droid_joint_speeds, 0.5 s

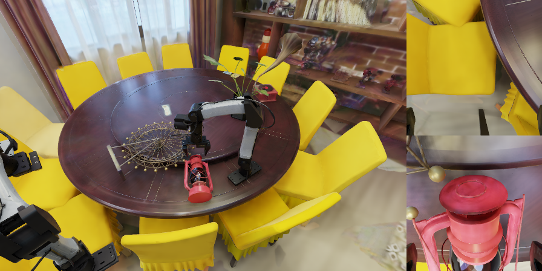R joints 46 89 72 -74 -7 73, 169 -193 143, -9 9 -99, -46 -89 -4, 90. L joints 13 76 99 -84 5 11, 270 449 330, 50 3 -86, 3 -100 -2, 98. Camera -424 159 861, 63 -42 -65, -56 -83 0

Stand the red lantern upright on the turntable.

[0.00, 0.00, 0.00, 0.00, 0.00, 0.00, 0.09, 0.00, 0.00, 0.00, 0.00, 0.00, 0.00, 0.00]
